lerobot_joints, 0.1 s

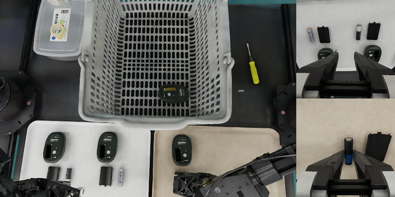R joints 33 19 17 0 54 -54, -213 -136 22, 1 -1 -100, 4 100 -1, 13. L joints -43 0 15 0 75 50, -239 207 170, -1 -1 -100, 4 100 -1, 25. Camera -163 -14 797, 24 4 -97, 5 -100 -3
{"right_j1.pos": 32.7, "right_j2.pos": 19.1, "right_j3.pos": 17.4, "right_j4.pos": -0.4, "right_j5.pos": 54.4, "right_j6.pos": -54.3, "right_grip.pos": 21, "left_j1.pos": -43.2, "left_j2.pos": 0.4, "left_j3.pos": 14.7, "left_j4.pos": 0.0, "left_j5.pos": 74.5, "left_j6.pos": 49.6, "left_grip.pos": 41}

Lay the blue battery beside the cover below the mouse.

{"right_j1.pos": 32.3, "right_j2.pos": 19.4, "right_j3.pos": 17.8, "right_j4.pos": -0.5, "right_j5.pos": 53.6, "right_j6.pos": -54.5, "right_grip.pos": 0, "left_j1.pos": -43.2, "left_j2.pos": 0.4, "left_j3.pos": 14.7, "left_j4.pos": 0.0, "left_j5.pos": 74.5, "left_j6.pos": 49.6, "left_grip.pos": 43}
